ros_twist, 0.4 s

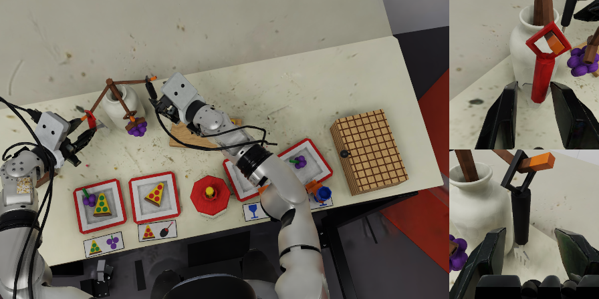R 459 34 115, 70 61 -37, 66 -75 2, 44. L 409 192 126, 62 -63 -46, -72 -69 -3, 27. Camera 68 -26 935, 28 -6 -96, -20 -98 0

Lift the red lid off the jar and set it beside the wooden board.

right_twist: {linear: {x: -0.086, y: -0.069, z: 0.023}, angular: {x: -0.05, y: 0.04, z: 0.10}}
right_gripper: {position: 0.046}
left_twist: {linear: {x: -0.072, y: 0.099, z: -0.004}, angular: {x: 0.00, y: 0.01, z: 0.17}}
left_gripper: {position: 0.030}
